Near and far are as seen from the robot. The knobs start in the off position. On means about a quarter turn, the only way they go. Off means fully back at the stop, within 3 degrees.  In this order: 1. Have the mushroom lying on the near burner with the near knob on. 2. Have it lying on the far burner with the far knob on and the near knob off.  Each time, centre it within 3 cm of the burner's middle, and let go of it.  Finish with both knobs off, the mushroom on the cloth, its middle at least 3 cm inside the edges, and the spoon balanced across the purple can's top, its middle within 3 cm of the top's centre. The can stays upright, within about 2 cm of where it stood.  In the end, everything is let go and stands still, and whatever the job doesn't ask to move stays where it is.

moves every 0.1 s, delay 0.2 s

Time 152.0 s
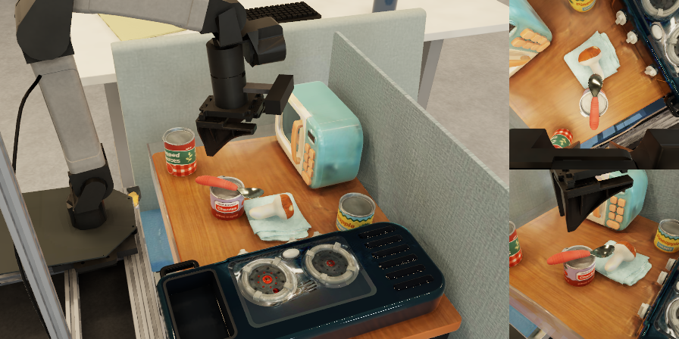C538 R482635441510599496472499404043

hold
hold
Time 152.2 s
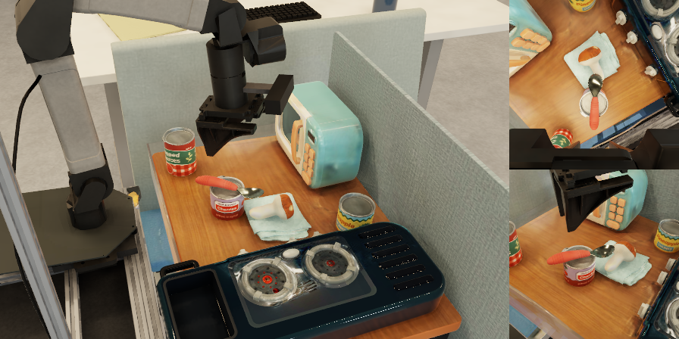C538 R482635441510599496472499404043

done
